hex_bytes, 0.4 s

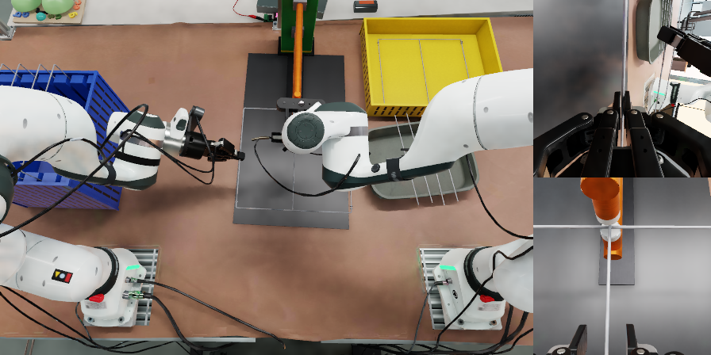R 56 866 424, 0 91 41, 100 2 -6, 36. L -106 870 373, 87 48 -5, 48 -88 -3, 6. Camera 1041, -3 94 33, 100 3 0

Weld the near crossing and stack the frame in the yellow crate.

83088363F7F37A47FC9A0800800800800800800FFF
